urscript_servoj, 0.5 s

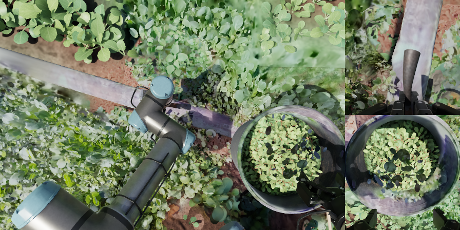R joints 45 -126 110 -96 -70 -41, 378 -368 527, 49 -1 -87, 1 100 -1, 88. L joints 57 -55 92 -123 -89 61, 611 74 109, -4 5 -100, 100 -7 -5, 13. Camera 461 -5 1225, 9 3 -100, 3 -100 -3
servoj([0.7817, -2.2042, 1.9193, -1.6718, -1.2222, -0.7109]) # right
rq_move(0) # right
servoj([0.9968, -0.9592, 1.6020, -2.1432, -1.5493, 1.0649]) # left
rq_move(217) # left

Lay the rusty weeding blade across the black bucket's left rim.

servoj([0.8594, -1.0733, 1.4772, -1.9288, -1.5561, 0.4633]) # left
rq_move(254) # left
